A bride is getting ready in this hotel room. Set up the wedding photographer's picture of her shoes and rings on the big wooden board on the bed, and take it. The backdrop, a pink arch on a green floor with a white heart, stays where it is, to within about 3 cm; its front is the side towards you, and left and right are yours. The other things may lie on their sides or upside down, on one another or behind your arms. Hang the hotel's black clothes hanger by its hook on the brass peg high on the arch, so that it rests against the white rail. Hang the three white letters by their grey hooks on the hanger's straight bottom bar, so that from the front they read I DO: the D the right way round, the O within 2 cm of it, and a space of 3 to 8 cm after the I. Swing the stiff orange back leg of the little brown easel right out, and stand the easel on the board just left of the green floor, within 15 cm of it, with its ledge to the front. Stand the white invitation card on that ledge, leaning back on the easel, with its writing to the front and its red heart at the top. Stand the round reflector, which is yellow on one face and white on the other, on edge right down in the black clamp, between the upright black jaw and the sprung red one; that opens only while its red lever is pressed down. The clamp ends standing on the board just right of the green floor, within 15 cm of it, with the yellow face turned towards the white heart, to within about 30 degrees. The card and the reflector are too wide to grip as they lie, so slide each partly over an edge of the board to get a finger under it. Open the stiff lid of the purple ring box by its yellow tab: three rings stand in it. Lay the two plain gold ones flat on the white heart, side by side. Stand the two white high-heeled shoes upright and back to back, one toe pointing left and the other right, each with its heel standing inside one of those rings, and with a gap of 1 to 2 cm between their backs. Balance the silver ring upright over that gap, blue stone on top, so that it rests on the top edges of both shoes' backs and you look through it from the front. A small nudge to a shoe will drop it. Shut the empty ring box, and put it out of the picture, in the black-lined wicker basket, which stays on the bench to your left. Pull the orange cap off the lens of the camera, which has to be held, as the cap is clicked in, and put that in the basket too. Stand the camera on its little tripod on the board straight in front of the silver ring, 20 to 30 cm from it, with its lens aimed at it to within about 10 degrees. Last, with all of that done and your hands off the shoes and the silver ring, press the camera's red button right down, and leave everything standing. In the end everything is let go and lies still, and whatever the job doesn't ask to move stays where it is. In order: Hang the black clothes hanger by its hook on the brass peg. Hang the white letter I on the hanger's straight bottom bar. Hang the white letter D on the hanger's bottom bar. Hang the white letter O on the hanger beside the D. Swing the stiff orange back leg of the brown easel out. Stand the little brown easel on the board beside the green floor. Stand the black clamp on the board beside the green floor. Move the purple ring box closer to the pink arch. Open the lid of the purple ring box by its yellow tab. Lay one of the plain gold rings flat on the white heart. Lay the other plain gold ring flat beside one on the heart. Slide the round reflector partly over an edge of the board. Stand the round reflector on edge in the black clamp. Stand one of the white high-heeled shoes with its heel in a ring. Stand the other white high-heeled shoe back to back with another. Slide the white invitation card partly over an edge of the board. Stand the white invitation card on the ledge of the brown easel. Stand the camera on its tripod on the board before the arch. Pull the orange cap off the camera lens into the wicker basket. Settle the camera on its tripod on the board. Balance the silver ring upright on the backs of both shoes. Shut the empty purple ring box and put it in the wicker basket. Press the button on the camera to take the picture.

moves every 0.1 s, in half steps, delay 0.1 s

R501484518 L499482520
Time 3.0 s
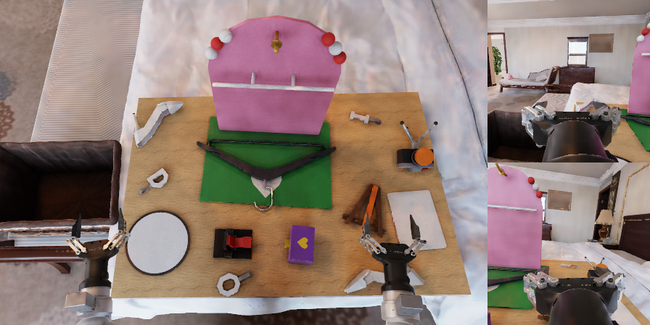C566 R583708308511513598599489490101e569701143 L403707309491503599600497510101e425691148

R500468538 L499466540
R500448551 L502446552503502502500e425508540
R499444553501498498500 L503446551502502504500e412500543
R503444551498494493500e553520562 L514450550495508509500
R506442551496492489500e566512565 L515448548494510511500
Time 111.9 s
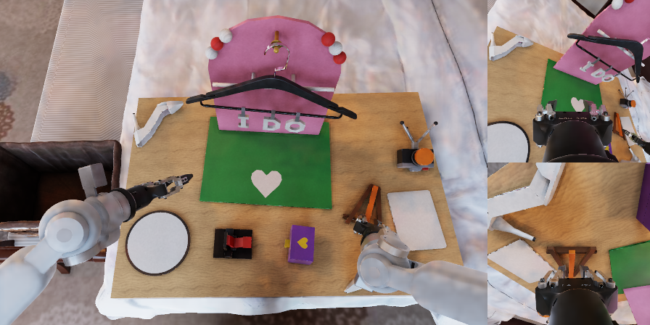C566 R581739310525578557408501539032e629627234 L457691324550564558581442495062e361653215

R505518509
R504514508
R504512508
R505512509
R505512509
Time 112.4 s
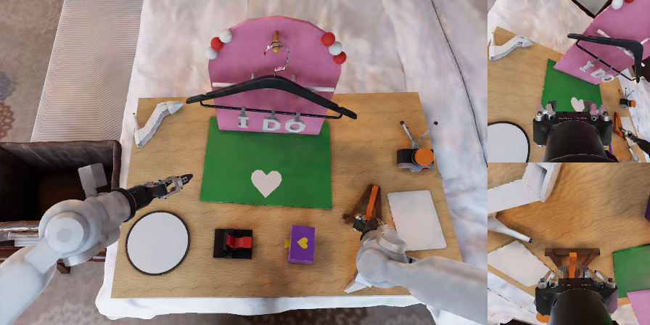C566 R583744313525578557408501539032e628629236 L457691324550564558581442495062e361653215

R504512508
R503508505
R502504504498500499473
R500500503498500499473
R500498500500500500483
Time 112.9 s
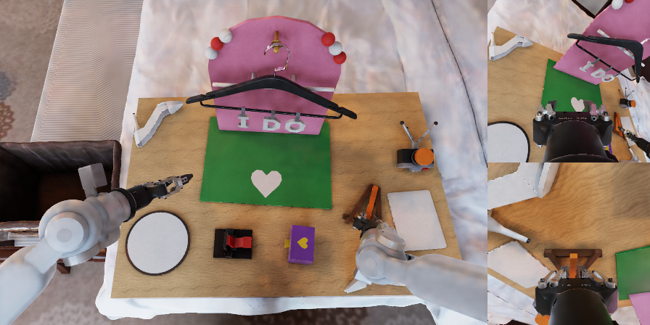C566 R583746314525578557408501539019e627629237 L457691324550564558581442495062e361653215

R500498500500502500493e504508495
R500498500500502500493
R500500500500500500493
hold
hold
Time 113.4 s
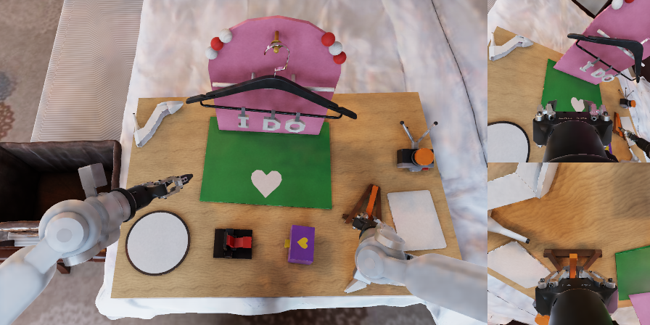C566 R583746314526579556408501540014e627630237 L457691324550564558581442495062e362654214

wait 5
R498484499 L503498490502502491500
R496468499500500503490 L506494479502506481500
R480452499503496510490 L509494466502508471500
R468444495504492514490 L506492464503508467500e526554416
R455446490507490521490 L505498461502508468539e522528418
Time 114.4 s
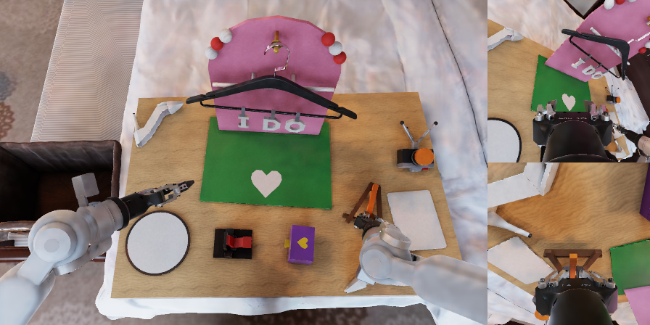C566 R581739313522579557407498538014e629628232 L459689318562554556571431489062e365666204

R444450486507488526490 L500504459501508473539
R456464488505490519490 L502504468500504477528
R455466490505492519490 L499510469499504479509
R441464484506488525490e515514446 L506506464501508476500e500470454
R444464484505488522490e515516446 L500512464500506477500e501472460
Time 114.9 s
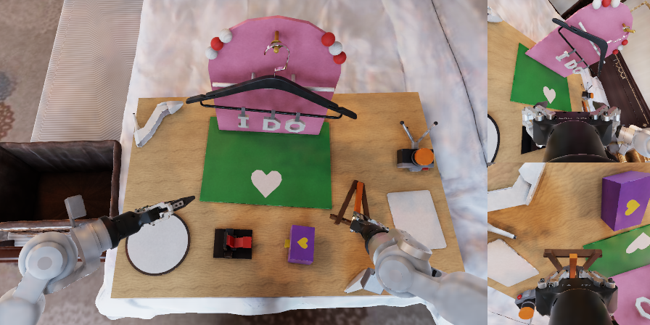C566 R568729310500578562406478528014e634627219 L461689309578536552551416482100e369667188

R445468482505490522490 L499514466499504479500
R437468483506488525490 L503514464500506477500
R439470480504488524490 L506514464500506474500e502482478
R438470481505490522490 L504518463499506476500e494470488
R435468482505490522490 L504524460499508479500
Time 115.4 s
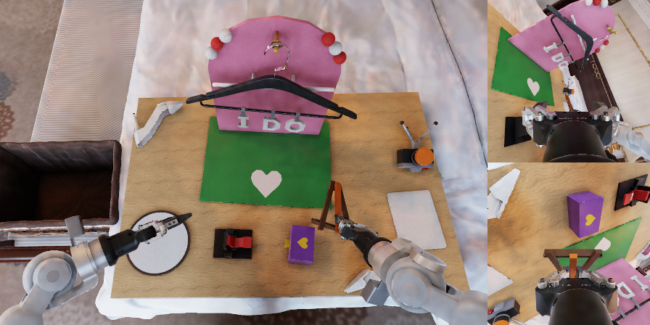C566 R552721306478573565411458516014e637630208 L462690300587516547530407477100e370663181

R435470479504488524490 L504522463499508476500
R435472479504488524490 L503522467499506476500e486474514
R435474479504488524490 L505522468500506477500e476464530
R434474481504488524490e502516491 L507528462499508479500
R435476479504488524490e501518496 L505528465499506476500
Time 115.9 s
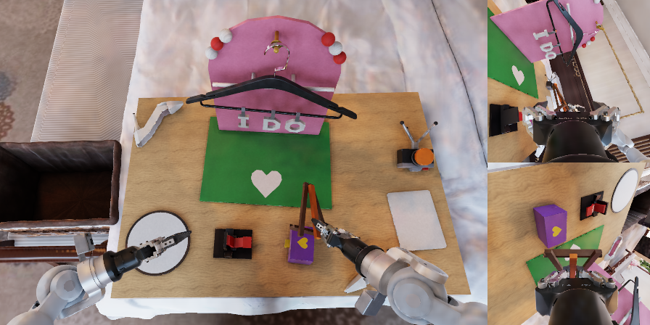C566 R535713302456563564420440504014e637631204 L464694290591496540507404474100e367659183

R432478477504488524490 L505524471500506477500e483490548
R433480478505490522490 L506524474501506480500e481490556
R431480478505488522490 L504524475500508484500
R429484474504486524490 L503520480500506484500
R435484479504488524490 L501514486501504486500
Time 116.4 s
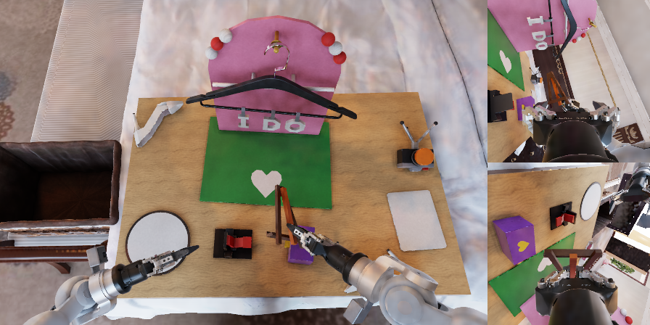C566 R518706297438548562435424493014e637634207 L465699283591478535487404473100e365659192

R437488480504488524490 L501510493501502493500e498506519
R433488478504486524490 L500506500e492488519
R441494478504486521490
R439494480504486524490e489536540
R435494479503486525490e485546544
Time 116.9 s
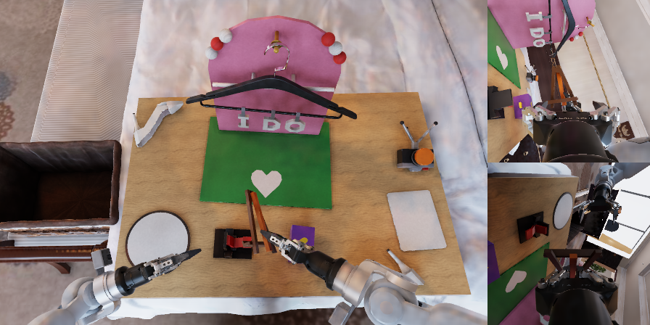C566 R502701292422529555454413482014e635638216 L465700281591474533483405473100e365661195

R445496482502490520490
R453498485504490518490 Le494490511
R456496488504490518490 Le493488512
R462500490503492515490
R469498491503494512490
